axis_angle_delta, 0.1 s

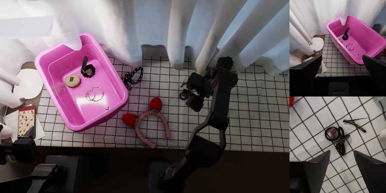R 381 -345 53, 10 15 -98, 85 -53 0, 50. L 153 231 339, 73 1 -68, 1 -100 0, 86. Camera 121 -125 859, 28 1 -96, 6 -100 0

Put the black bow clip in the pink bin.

right position: 0.0 0.1 -1.9; rotation: -0.05 0.69 0.73 0.1; gripper: 4.9
left position: 0.0 0.0 0.0
